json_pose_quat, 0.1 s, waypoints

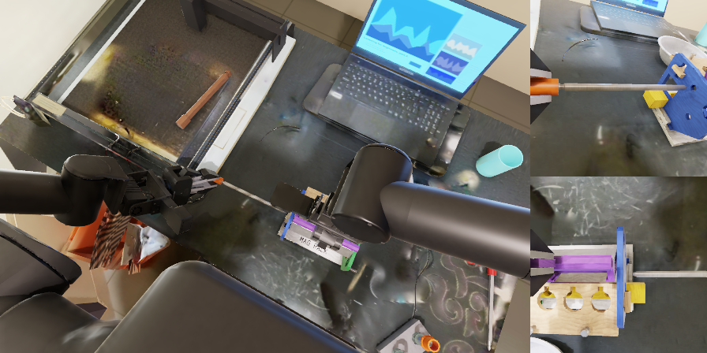R 302 -56 169, 1 0 -100, 100 6 1, 8. L 291 243 102, 64 -47 -61, -70 -4 -71, 17. Camera 166 16 899, 24 13 -96, 49 -87 0
{"right": {"position": [0.302, -0.056, 0.169], "rotation": [0.005, 0.686, 0.728, 0.003], "gripper": 0.008}, "left": {"position": [0.291, 0.243, 0.102], "rotation": [0.106, -0.580, 0.684, -0.429], "gripper": 0.017}}

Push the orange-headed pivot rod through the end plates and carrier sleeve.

{"right": {"position": [0.302, -0.056, 0.162], "rotation": [0.007, 0.687, 0.727, -0.001], "gripper": 0.000}, "left": {"position": [0.290, 0.243, 0.102], "rotation": [0.104, -0.581, 0.684, -0.429], "gripper": 0.000}}
